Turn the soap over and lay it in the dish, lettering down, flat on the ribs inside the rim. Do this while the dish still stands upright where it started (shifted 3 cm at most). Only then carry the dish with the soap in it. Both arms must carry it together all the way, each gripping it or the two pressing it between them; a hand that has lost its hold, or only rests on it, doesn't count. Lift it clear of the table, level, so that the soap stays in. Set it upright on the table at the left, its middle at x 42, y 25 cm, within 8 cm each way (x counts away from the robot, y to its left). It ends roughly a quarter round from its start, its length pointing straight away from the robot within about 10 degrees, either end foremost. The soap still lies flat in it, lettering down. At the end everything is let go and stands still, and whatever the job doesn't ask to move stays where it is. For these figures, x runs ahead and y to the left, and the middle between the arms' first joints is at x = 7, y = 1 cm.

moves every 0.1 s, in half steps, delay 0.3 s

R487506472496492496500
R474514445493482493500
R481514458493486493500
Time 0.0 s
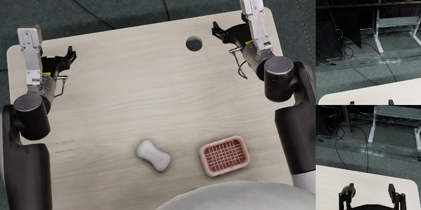C576 R546736368475555580595498531070e584701237 L435738348498558581600499503069e443699216

R485514458493488493500
R474512445493482491500
R471518432491478489500
R473518433491478491500
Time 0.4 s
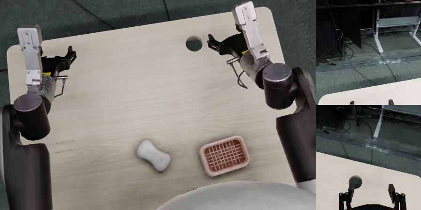C576 R541738357469561573590495542070e588701234 L435738348498558581600499503069e443699216

R473516435491480491500
R473518435491480489500
R469516432491478491500
R471518432489478491500
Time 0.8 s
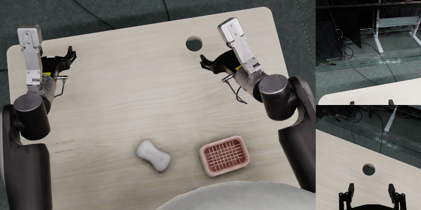C576 R536741345464567565584493554070e593700231 L435738348498558581600499503069e443699216

R473518435491480489500
R471516434491480489500
R469516432489478491500
R471514434491478491500
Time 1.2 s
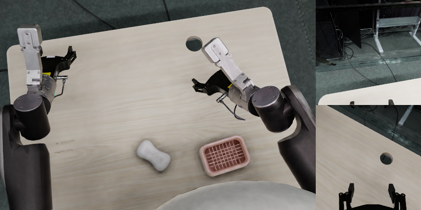C576 R529745330459575553573491568070e599698229 L435738348498558581600499503069e443699216

R473514437493480491500
R469514434491480491500
R469516434491478491500
R471514438491480491500
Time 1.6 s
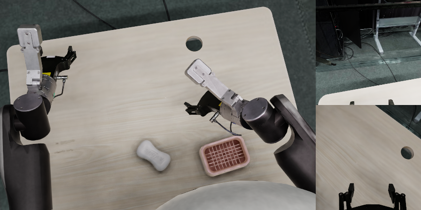C576 R523748318457580543562492578070e602696230 L435738348498558581600499503069e443699216

R473514437491482489500
R469512436491480491500
R467512436491482491500
R471512440491486489500
